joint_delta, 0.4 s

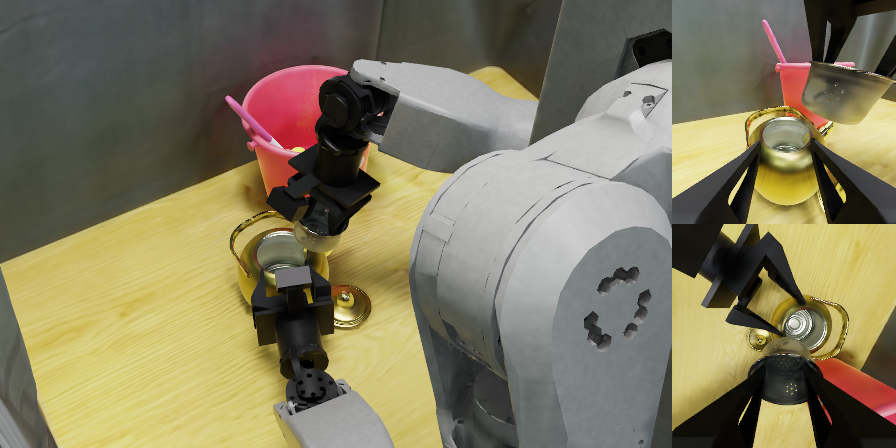R joints -22 -14 49 100 61 -35 93, 456 81 164, 5 20 -98, 96 27 11, 45. L joints -26 9 -6 -98 4 -16 13, 452 143 97, 93 -37 -5, -37 -93 0, 59. Camera -176 465 1014, 55 -35 -76, -54 -84 0

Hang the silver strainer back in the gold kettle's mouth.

R447542510409433514474520 L500500500500500500500501
